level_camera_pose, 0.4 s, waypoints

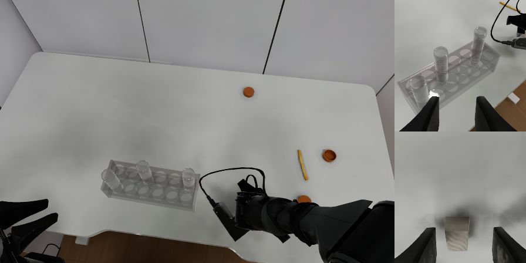R 177 727 186, 35 90 24, -55 -1 83, 41. L -254 476 116, 65 51 56, 66 -2 -75, 25. Camera 749, 0 87 50, 100 0 0
R544682296535590524445499583041 L437619279565551556566498425025

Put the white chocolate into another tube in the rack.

R545684295536591523446501584042 L437619279565551556566498425026
